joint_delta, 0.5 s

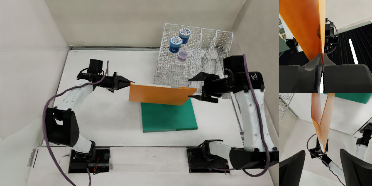R joints 1 68 87 -83 -27 97, 227 -189 309, 36 46 -81, -93 9 -36, 68. L joints -10 86 65 -34 70 -104, 279 80 274, 2 -96 -27, 93 -8 36, 2. Camera -170 42 953, 51 0 -86, -1 -100 -1

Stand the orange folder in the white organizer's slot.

R562487347711548567501 L500500500500500502498
